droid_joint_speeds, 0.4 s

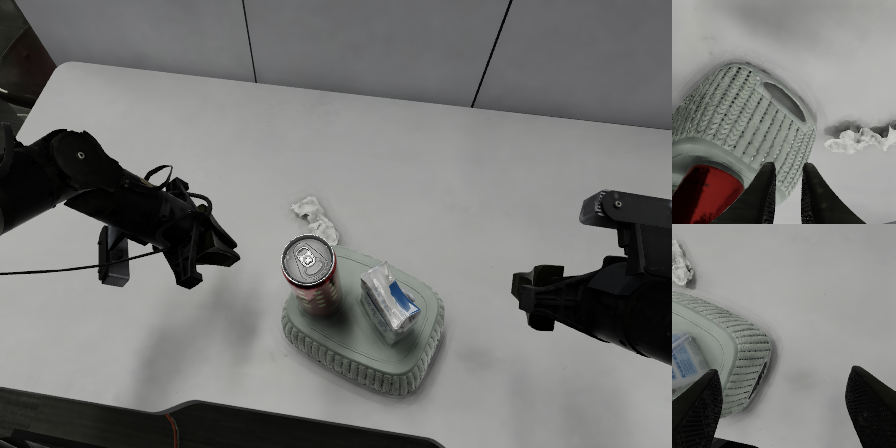R joints 17 61 -55 5 56 6, 251 -214 256, 49 25 -83, 19 -97 -18, 65. L joints -11 86 -52 -39 51 -106, 278 144 146, 12 -52 -84, 88 44 -15, 13. Camera 34 -39 710, 48 9 -87, 18 -98 0

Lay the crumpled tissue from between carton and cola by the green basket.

done
